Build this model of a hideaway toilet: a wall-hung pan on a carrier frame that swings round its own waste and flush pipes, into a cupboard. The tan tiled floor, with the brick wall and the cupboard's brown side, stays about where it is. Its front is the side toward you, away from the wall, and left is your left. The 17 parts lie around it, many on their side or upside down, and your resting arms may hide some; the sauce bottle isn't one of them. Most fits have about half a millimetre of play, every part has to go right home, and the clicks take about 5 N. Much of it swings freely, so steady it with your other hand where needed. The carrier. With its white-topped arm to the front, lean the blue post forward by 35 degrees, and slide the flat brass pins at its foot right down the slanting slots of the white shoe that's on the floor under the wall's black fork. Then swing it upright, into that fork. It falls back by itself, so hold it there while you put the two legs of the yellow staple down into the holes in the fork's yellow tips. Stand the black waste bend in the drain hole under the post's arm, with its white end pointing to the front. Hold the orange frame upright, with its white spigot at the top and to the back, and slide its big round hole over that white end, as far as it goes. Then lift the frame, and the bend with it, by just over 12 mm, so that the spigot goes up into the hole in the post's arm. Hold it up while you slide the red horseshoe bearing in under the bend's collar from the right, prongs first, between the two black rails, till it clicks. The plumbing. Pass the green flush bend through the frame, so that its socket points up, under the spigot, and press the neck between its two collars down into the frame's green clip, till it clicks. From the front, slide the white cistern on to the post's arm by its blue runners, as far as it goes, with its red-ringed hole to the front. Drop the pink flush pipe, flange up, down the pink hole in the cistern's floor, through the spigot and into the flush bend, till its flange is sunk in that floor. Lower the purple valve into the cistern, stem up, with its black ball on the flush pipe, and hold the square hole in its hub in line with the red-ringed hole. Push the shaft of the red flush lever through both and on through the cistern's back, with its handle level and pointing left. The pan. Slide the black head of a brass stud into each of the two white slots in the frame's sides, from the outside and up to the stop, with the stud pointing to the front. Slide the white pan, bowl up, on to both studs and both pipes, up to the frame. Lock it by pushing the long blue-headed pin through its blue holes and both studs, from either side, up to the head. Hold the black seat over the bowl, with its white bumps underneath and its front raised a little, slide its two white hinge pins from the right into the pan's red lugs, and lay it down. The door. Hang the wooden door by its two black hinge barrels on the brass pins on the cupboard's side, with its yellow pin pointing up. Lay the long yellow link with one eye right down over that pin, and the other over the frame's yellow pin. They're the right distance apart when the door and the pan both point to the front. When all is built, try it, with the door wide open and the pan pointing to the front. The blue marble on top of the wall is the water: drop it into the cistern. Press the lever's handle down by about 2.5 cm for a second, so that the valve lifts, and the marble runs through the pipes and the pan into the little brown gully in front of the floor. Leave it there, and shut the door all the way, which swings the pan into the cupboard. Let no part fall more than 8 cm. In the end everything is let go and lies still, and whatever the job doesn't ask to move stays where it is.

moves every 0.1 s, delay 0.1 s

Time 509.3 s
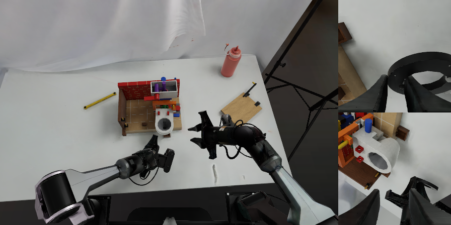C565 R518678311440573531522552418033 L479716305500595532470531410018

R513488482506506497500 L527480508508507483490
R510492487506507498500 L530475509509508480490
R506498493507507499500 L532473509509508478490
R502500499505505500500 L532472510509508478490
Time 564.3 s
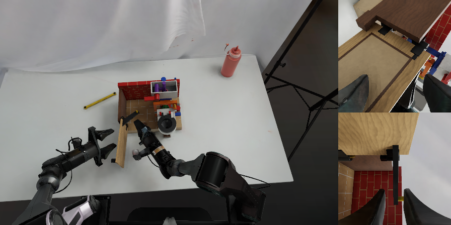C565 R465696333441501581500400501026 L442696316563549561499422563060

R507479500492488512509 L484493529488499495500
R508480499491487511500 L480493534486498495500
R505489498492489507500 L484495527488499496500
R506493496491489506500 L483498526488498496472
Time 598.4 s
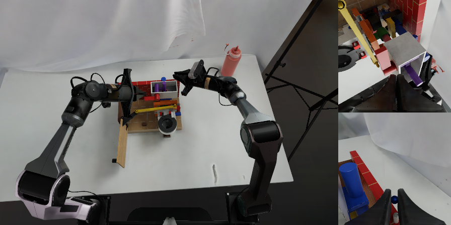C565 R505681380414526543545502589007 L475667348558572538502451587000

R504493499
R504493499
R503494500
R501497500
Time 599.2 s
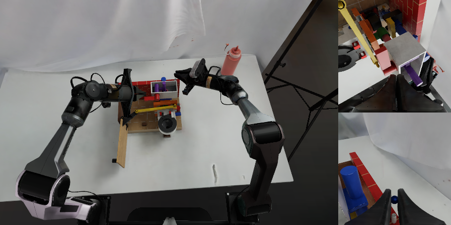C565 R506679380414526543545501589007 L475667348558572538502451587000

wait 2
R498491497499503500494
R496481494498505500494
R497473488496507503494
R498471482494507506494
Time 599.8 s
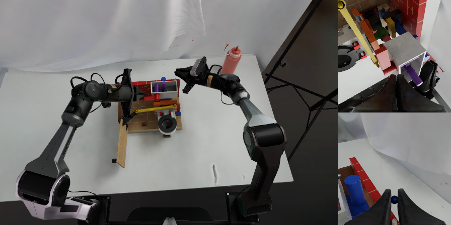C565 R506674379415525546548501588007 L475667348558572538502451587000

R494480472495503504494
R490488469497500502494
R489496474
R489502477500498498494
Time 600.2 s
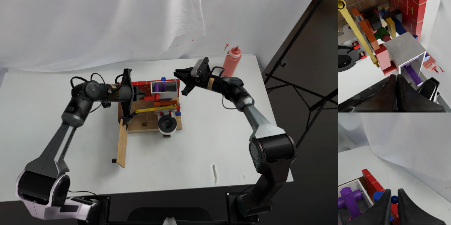C565 R505665370415523547549505587007 L475667348558572538502451587000

R491505481501498497494
R492506483501498496494
R493506486501498497494
R495507491
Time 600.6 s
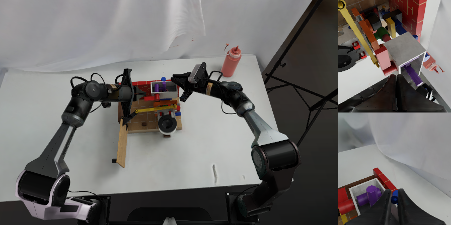C565 R502664364414524544547504588007 L475667348558572538502451587000

R495510494
R494512497500500498493
R494513498
R494513499500500498494
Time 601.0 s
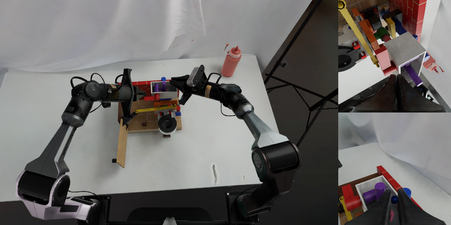C565 R501665362413525543545502589007 L475667348558572538502451587000

R494514499
R495514499
R496513500
R497512501
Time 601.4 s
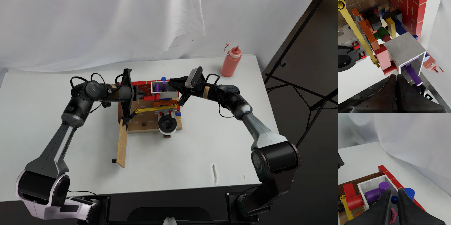C565 R500666361413525543544500590007 L475667348558572538502451587000

R498511501
R498511501
R498512501
R498510501
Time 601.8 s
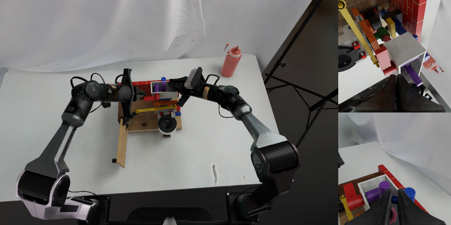C565 R499667361413525543545500589007 L475667348558572538502451587000

R499507501
R500504501
hold
hold
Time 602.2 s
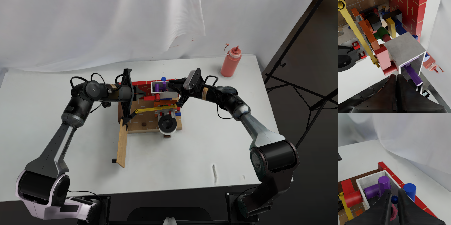C565 R499669361414527543545501589007 L475667348558572538502451587000

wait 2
R500500500500500500514
R500500500500500500512
R500500500500500500507
hold
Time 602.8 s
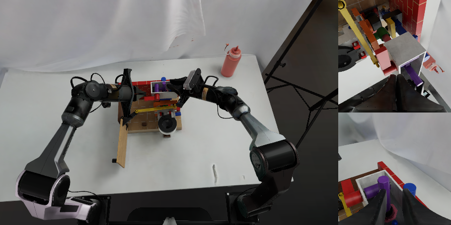C565 R499669361414527543545501589018 L475667348558572538502451587000

hold
hold
hold
hold
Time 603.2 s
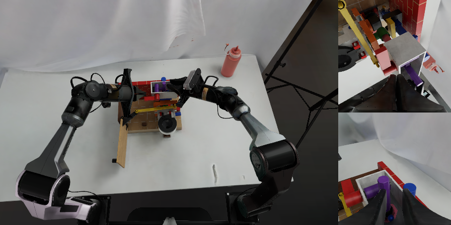C565 R499669361414527543545501589018 L475667348558572538502451587000

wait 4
R507492497500500500540
R514485495500501500540
R518479491500500500527
R521474488500500500509
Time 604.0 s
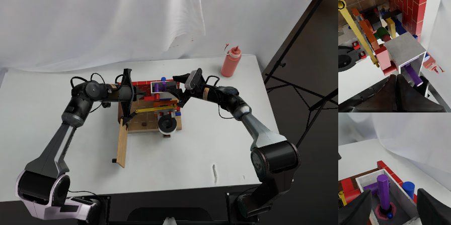C565 R501668361414527544546501589054 L475667348558572538502451587000

R515480489
R508488492
R503493495
R502495496
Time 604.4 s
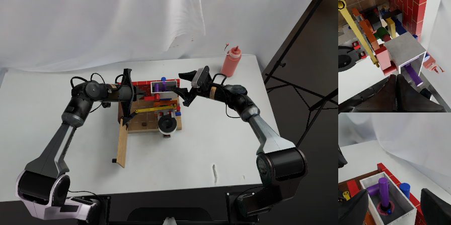C565 R505663359415527544546501589060 L475667348558572538502451587000

R502494496
R502495497
R501497498
hold
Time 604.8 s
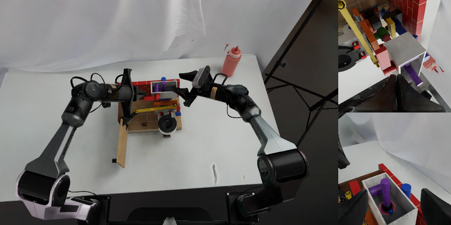C565 R505662358414527544546501589060 L475667348558572538502451587000

hold
hold
L500506501
L501510501
L501513501
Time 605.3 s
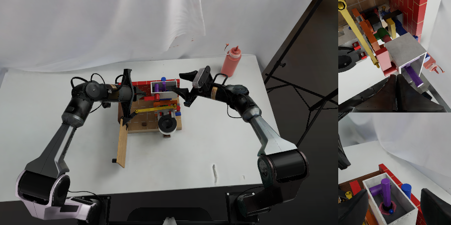C565 R505662358414527544546501589060 L475667348558572539502451587000

L502509501
L504507502
L504507502
L505509502
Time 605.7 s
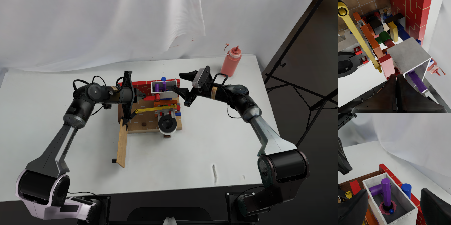C565 R505662358414527544546501589060 L475670348558572539503451587000

L505511502
L505511503
L504509502
L502506502
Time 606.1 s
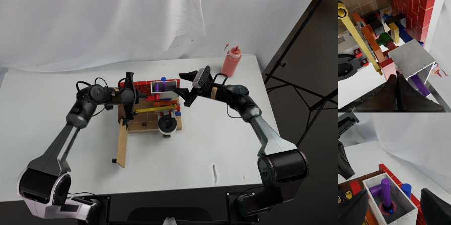C565 R505662358414527544546501589060 L476673349558572539503451587000

L502504501
L502503501
L501503501
L502503501
L501502501
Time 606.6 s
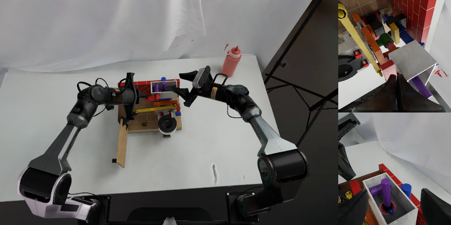C565 R505662358414527544546501589060 L476673349558572539503451587000

hold
hold
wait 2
L498504500
L497508501500499499500
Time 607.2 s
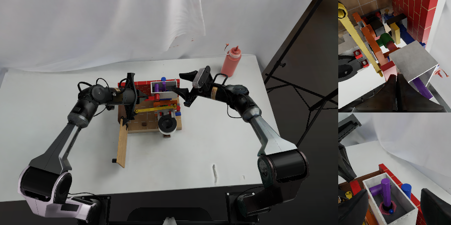C565 R505662358414527544546501589060 L476674349558572538503451587000

L497512501
L497512502
L499511501
L500510501
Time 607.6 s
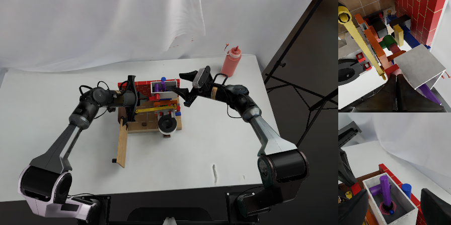C565 R505662358414527544546501589060 L477677349559571538502451587000

L500509501
L500509501
L502509500
L503509500
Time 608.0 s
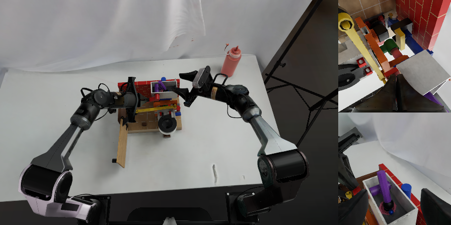C565 R505662358414527544546501589060 L476680349559571539501451587000

L503506500
L502504499
L501502499
hold
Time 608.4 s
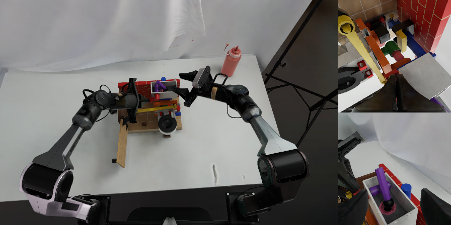C565 R505662358414527544546501589060 L477682349559571539501451587000

hold
hold
hold
hold
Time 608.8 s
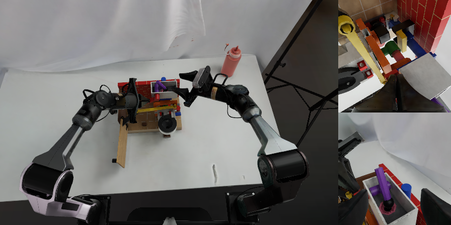C565 R505662358414527544546501589060 L477682349559571539501451587000

hold
hold
hold
hold
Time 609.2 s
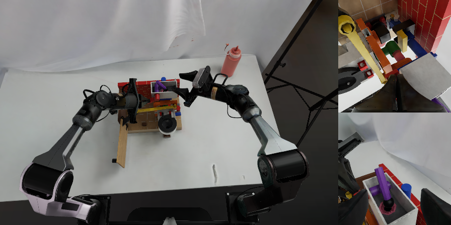C565 R505662358414527544546501589060 L477682349559571539501451587000

hold
hold
hold
hold
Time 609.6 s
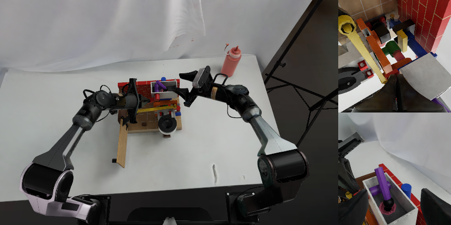C565 R505662358414527544546501589060 L477682349559571539501451587000

hold
hold
hold
hold
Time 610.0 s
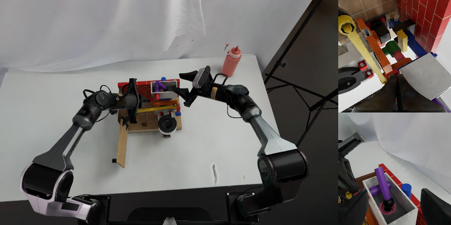C565 R505662358414527544546501589060 L477682349559571539501451587000

hold
hold
hold
hold
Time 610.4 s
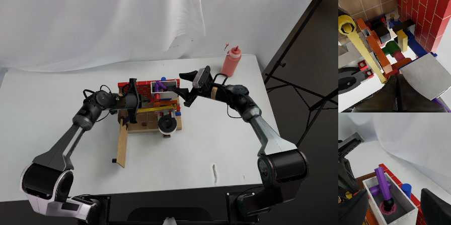C565 R505662358414527544546501589060 L477682349559571539501451587000

hold
hold
hold
hold
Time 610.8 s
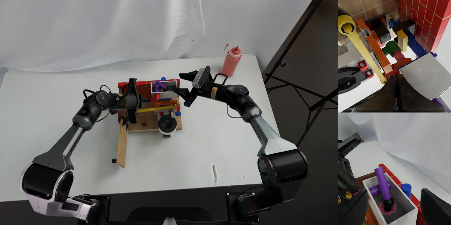C565 R505662358414527544546501589060 L477682349559571539501451587000

hold
hold
hold
hold
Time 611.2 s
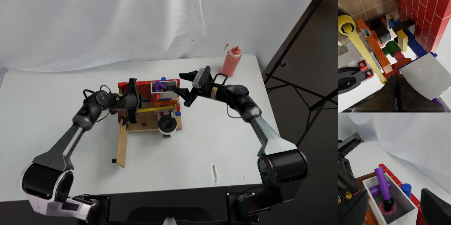C565 R505662358414527544546501589060 L477682349559571539501451587000

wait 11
L497495500
L494490501
L494486501
L494481501
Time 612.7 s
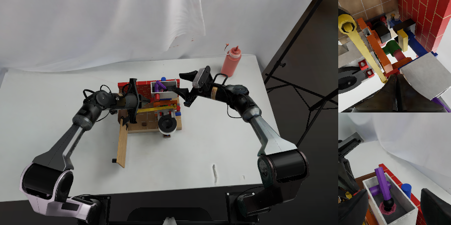C565 R505662358414527544546501589060 L477681349559571538502451587000

L496479502
L498477502
L495474501
L492472500
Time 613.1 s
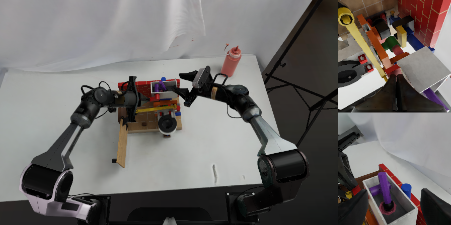C565 R505662358414527544546501589060 L477678349559572537503453588000

L490471499
L489471498
L491477499
L493483501
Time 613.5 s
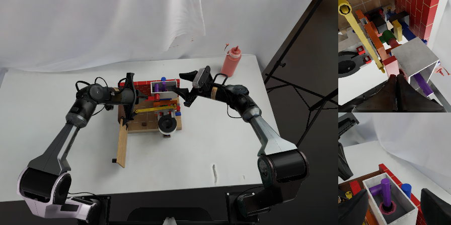C565 R505662358414527544546501589060 L476672348559572536503453588000

L495488502
L495490502
L495490502
L495490503
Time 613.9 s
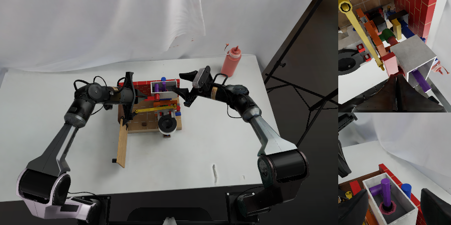C565 R505662358414527544546501589060 L476670347559572537503453588000

L496491502
L497494501
L499497500
hold
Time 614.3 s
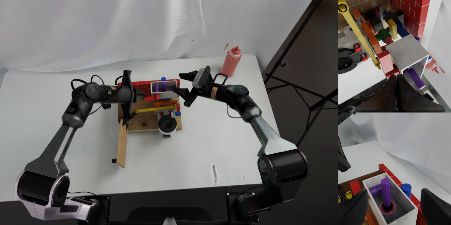C565 R505662358414527544546501589060 L475668348559571539502451587000

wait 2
R502509497493501502500 L493497495500501501500
R504518493486502505500 L486492490501501502500
R506524490480503507500 L478499481503502506500
R506525489478503507500 L474508474504504509500
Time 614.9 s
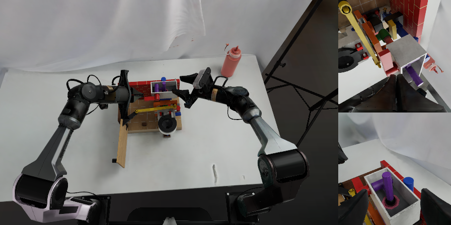C565 R506666357414529542547510588060 L472666346558571540502450587000

R506521489479504507500 L472519470504506512500
R505519490481503507500 L472523469504506513500
R504517491485503506500 L476521472504506512500
R504515491485502505500 L477522472504506511500
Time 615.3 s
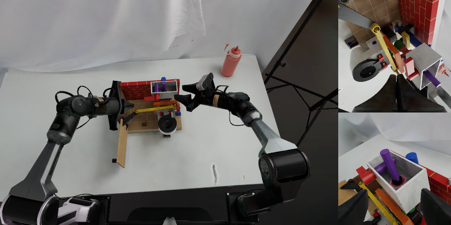C565 R508673353414533539549533581060 L463669336552576540512447584000

R504515490485503506500 L477523472505506512500
R504514491485503506500 L478522474505506511500
R503515490485503505500 L478523474505506511500
R503513490485503506500 L478524474504506511500
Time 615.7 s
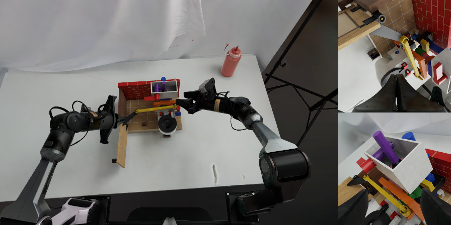C565 R510678349414535537550548572060 L456675326545580540524446581000

R503512491486503506500 L479524475504506511500
R504512490485503506500 L480525474504506511500
R504513489484503506500 L479526473504506511500
R503512490486503506500 L482525476503506510500
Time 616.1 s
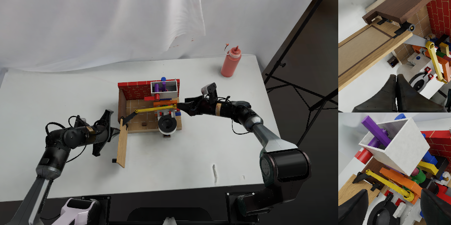C565 R511683345413536534550563559060 L448683315538583540536447577000

R503513488485504506500 L483524477503506510500
R503513488484504506500 L485523480502506509500
R503511490486503506500 L487519484502505507500
R503509490486503506500 L489517486502504506500
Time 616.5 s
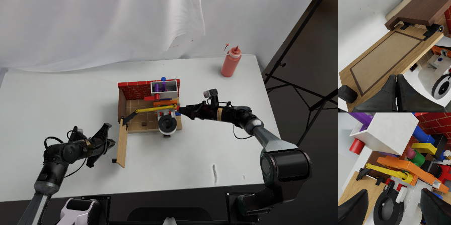C565 R513687342413537532549573547060 L444688308533586540544449574000

R503509490486503506500 L491515488502504505500
R502509490487503505500 L492514490501503505500
R501507493490503504500 L494511494501502504500
R501506494492502504500 L497508497501502503500
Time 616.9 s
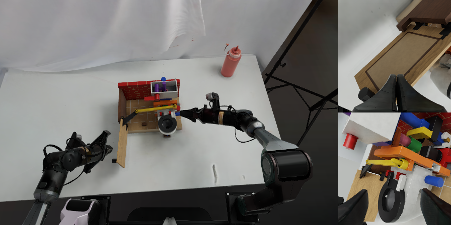C565 R514690338412538530547581535060 L441692304530587539549450571000

R501505494492502504500 L498505499
R502505494492502504500 L499504500
R501506494491502504500 L499504500
R501506493491503504500 L499504500
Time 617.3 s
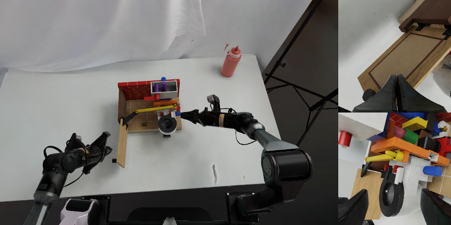C565 R514692336412538529545585526060 L441693303530587540550450571000

R501504495493502503500 L499504500
R501502497496501502500 L500503500
hold
hold
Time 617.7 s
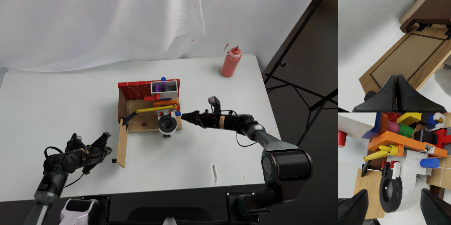C565 R515693335412538528544588520060 L440694303529587540551450570000

hold
hold
L504502501
L508504501
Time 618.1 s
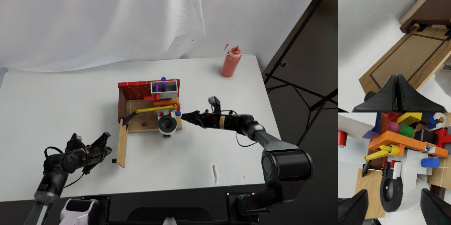C565 R515693334411537528543588520060 L440694303529587540551450570000

L511505502
L512505502
L512505503
L511506503
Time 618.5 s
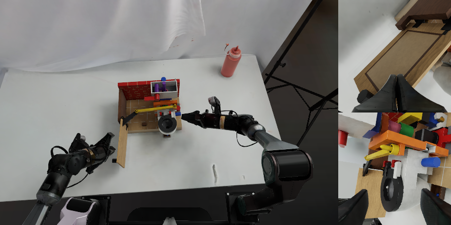C565 R515693334411537528543588520060 L444694304529586542552449568000

L516505502499499499500
L521503500
L525502500
L526501502
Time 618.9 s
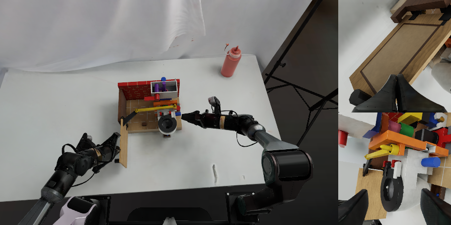C565 R515693334411537528543588520060 L449695304530586541552449568000

L526499505
L527497507500498498500
L527496510
L527496511
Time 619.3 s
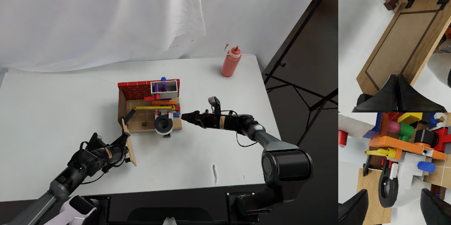C565 R515693334411537528543588520060 L457696305529587540552450569000

L527496512
L527497513
L526496515
L525496517
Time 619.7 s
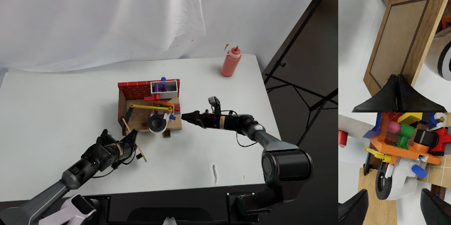C565 R515693334411537528543588520060 L465697308529587539552451570000

L523496518
L523496519
L522497520
L522496521
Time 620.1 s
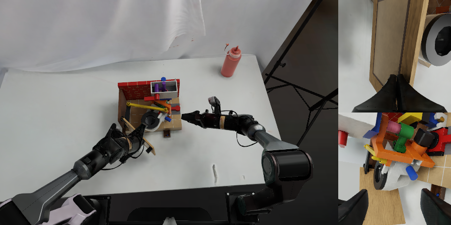C565 R515693334411537528543588520060 L472697314528587539552451570000

L519496522
L517496524
L515497525
L514497526
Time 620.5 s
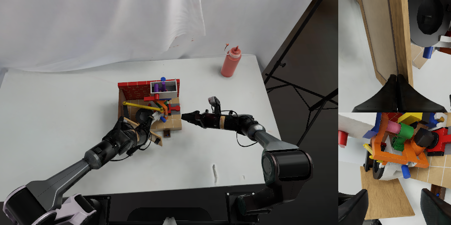C565 R515693334411537528543588520060 L477697320528587540552451570000

L512497527
L511497526
L507497518
L505497513
